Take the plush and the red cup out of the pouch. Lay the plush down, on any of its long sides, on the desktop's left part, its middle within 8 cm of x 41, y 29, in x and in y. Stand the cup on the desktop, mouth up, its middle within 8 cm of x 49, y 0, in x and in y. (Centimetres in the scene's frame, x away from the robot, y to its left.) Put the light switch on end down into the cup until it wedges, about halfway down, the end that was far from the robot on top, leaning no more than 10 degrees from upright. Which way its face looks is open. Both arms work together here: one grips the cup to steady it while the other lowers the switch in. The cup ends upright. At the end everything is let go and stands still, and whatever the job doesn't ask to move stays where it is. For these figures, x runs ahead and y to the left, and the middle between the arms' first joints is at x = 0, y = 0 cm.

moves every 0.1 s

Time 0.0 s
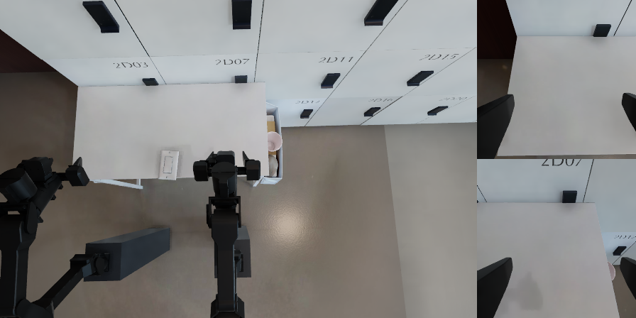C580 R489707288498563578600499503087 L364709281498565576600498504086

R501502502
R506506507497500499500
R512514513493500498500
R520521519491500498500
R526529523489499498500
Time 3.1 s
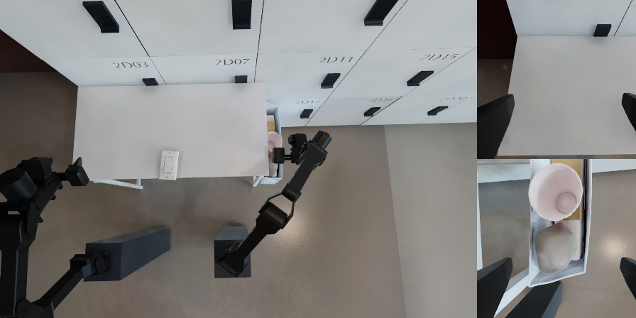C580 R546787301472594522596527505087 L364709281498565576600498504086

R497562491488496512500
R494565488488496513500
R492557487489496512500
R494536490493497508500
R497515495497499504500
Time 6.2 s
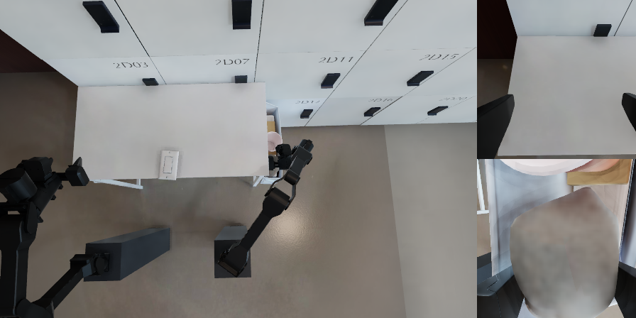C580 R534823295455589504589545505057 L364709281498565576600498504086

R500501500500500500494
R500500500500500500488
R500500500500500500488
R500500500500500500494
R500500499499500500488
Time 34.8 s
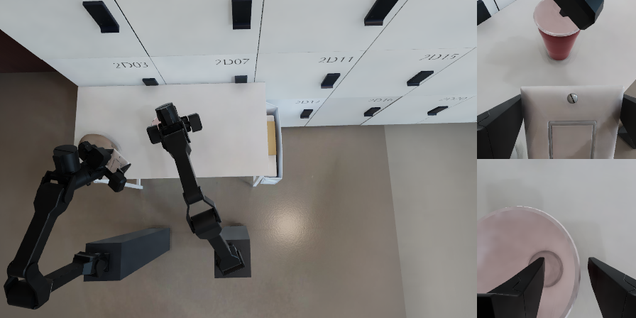C580 R433754323471584546593513535035 L398731287544574551576500435067

hold
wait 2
R500493499
R500487499
R500486499
R500485497501499501540
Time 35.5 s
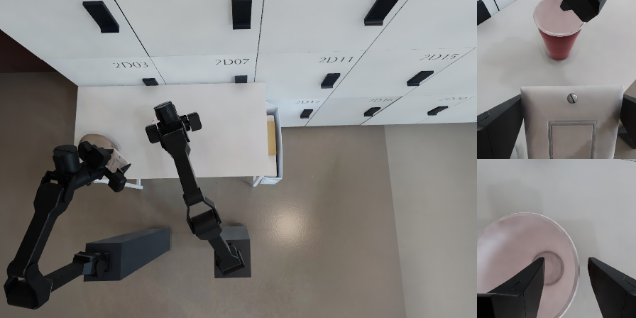C580 R434750323471584546593513535041 L398731287544574551576500435067

R501486497502499501540
R500486496502499500538
R500491492507497501516
R500495488512495503500
R498497491511495503500
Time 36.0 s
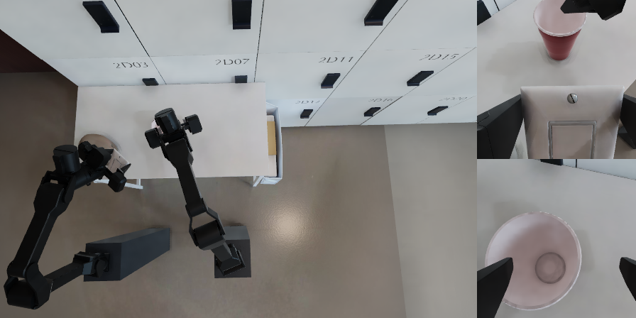C580 R434745320466577554591511540086 L398731287544574551576500435067

R500499491511495502500
R499498488514494503500
R500500491510496502500
R500500491511495502500
R499498489514494503500
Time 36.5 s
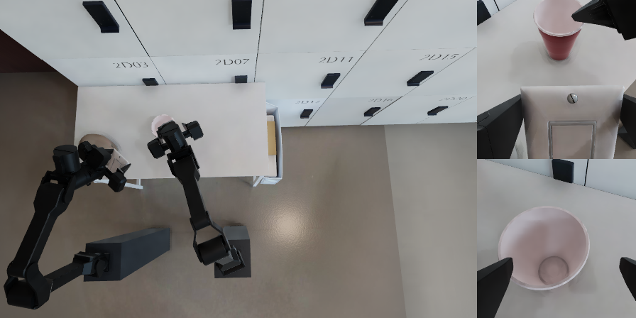C580 R434745315458564565586507550086 L398731287544574551576500435067

R499500491510495502500
R499501492511495503500
R500504490514494504500
R499509491514494505500 L504500504
R498511494512494505500 L506500508
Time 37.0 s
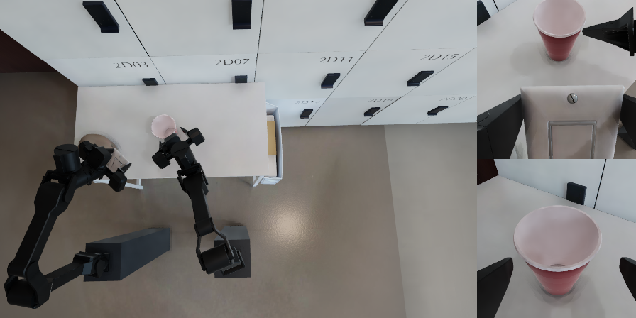C580 R433747310447545572581501559086 L398731288544574551575500434067

R498510496509496504500 L507499508
R498512499506497504500 L506500507
R497512501505497504500 L507499508
R498513501505497503500 L507500508
R499513501504497503500 L506500508
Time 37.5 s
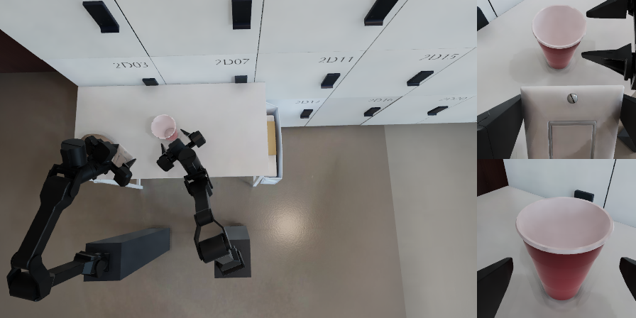C580 R432753310441535573578500563086 L402731291544574551575500434067

R498511502504498503500 L506500507
R498511501503498502500 L506499507
R498509501503498502500 L505499505
R499508501503498502500 L505500505
R499508501502499502500 L504500505
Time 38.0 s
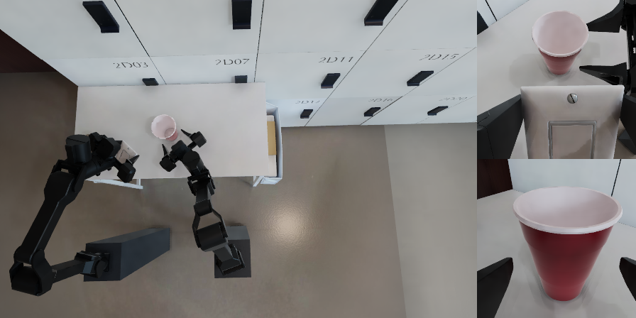C580 R432758311437527573576499566086 L404731294544574551575500434067

R499507501502499502500 L504500505
R499507500502499502500 L503500504
R499506500502499501500 L503501503
R499505500501498501500 L503500503
R499505500 L502500502
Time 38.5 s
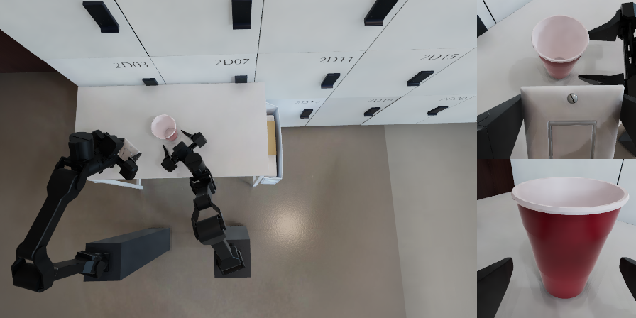C580 R431761311435524572575499567086 L406731296544574551575500434067

R499503501502499501500 L502500502
R499503501 L502500503
R499504501502499501500 L503500503
R499505500 L502500502
R500504501501499502500 L502500503
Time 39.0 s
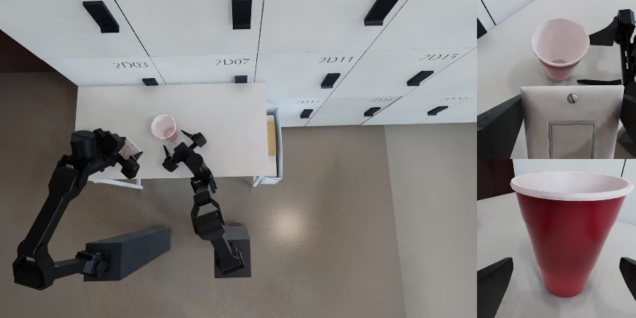C580 R431763312434521572573499568086 L407731297544574551575500434067

R500504501 L503500503
R499504500501499501500 L502500502
R499504500502499501500 L503500502
R500504501 L502500503
R499503501 L502501502
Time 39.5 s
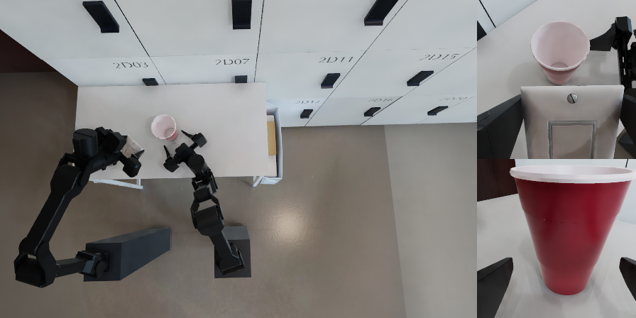C580 R431765312432518571573499569086 L408731299544574551575500434067

hold
hold
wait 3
R498501503501500501500 L504497505503500497500
R496503506502499502500 L507495509506499495500
R495503507 L509495510506500494500
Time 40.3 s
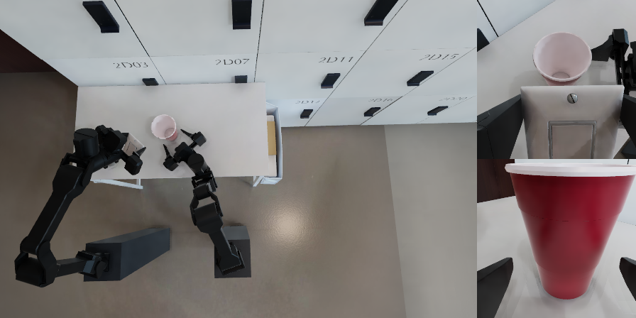C580 R430766313432517571572499569086 L409730301546571554576500435067

R494502506 L509495510506500494500
R494503506501500501500 L509495510507500494500
R495503507 L509496509506500495500
R495503507501499501500 L509496510506500495500
R495502507501499501500 L509495510506501494500
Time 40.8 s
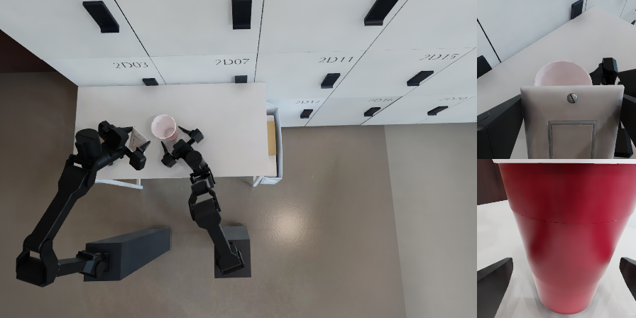C580 R427768317431514571572499570086 L414727307553558562576501435067

R495503506501499501500 L508496510506500494500
R494502506 L510496510506500494500
R494503507502499501500 L509496511507500494500
R494503507 L508496510507500495500
R497502503 L509496509506501495500
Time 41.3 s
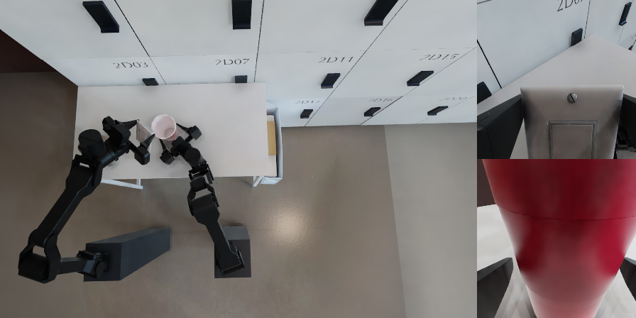C580 R424769320430511570571499571086 L419725312558545568576501435067

R498501500 L510495510506500494500
L509496509506500494500
R500500500500500501494 L509497510508500493500
R501501500500500501494 L510497510509501491500
R500500500500500500488 L507497508508500493500
